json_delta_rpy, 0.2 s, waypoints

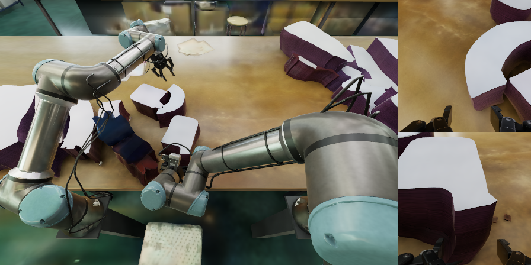R 219 70 45, 67 -20 -72, -28 -96 0, 75. L 762 181 139, -31 -47 -83, -63 75 -19, 57. Camera -112 -2 762, 58 0 -81, 0 -100 0

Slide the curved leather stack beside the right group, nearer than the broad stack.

{"right": {"position": {"x": 7.8, "y": -3.0, "z": -8.1}, "rotation": {"roll": 0.0, "pitch": 0.0, "yaw": -0.1}}, "left": {"position": {"x": 0.0, "y": 0.0, "z": -0.3}, "rotation": {"roll": 0.0, "pitch": 0.0, "yaw": -0.1}}}
